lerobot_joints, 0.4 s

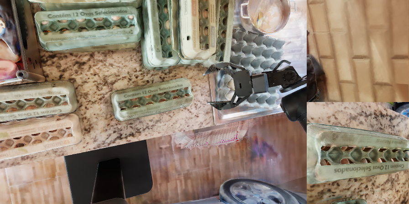R joints 83 -88 -49 -82 -40 -37 69, 278 -401 87, -4 71 -70, 100 6 0, 95. L joints -3 11 29 -147 -4 70 -52, 488 322 287, 92 -30 -25, -31 -95 -1, 95. Camera 307 -89 694, -7 -22 -97, -14 -96 23
{"right_j1.pos": 83.3, "right_j2.pos": -88.2, "right_j3.pos": -48.8, "right_j4.pos": -82.3, "right_j5.pos": -39.6, "right_j6.pos": -36.8, "right_j7.pos": 68.6, "right_grip.pos": 100, "left_j1.pos": -3.4, "left_j2.pos": 11.2, "left_j3.pos": 29.3, "left_j4.pos": -147.0, "left_j5.pos": -3.9, "left_j6.pos": 70.2, "left_j7.pos": -51.5, "left_grip.pos": 100}

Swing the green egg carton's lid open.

{"right_j1.pos": 84.1, "right_j2.pos": -89.0, "right_j3.pos": -48.1, "right_j4.pos": -85.0, "right_j5.pos": -37.8, "right_j6.pos": -35.2, "right_j7.pos": 64.5, "right_grip.pos": 100, "left_j1.pos": -3.4, "left_j2.pos": 11.2, "left_j3.pos": 29.3, "left_j4.pos": -147.0, "left_j5.pos": -3.9, "left_j6.pos": 70.2, "left_j7.pos": -51.5, "left_grip.pos": 100}
